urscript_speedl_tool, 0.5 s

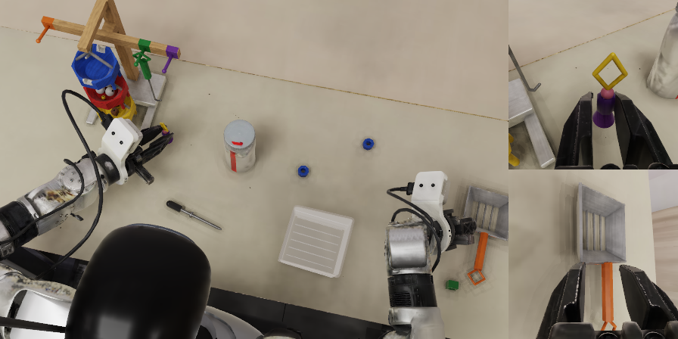R 332 939 255, 73 61 30, 67 -70 -22, 26. L -147 922 408, 70 31 65, 68 3 -74, 12. Camera 992, 0 94 35, 100 0 0

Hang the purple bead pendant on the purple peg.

speedl(in_tool([0.000, 0.000, 0.000, 0.00, 0.00, 0.00]), a=5) # right
rq_move(175) # right
speedl(in_tool([0.145, -0.020, -0.011, 0.80, 0.00, -0.26]), a=5) # left
rq_move(255) # left
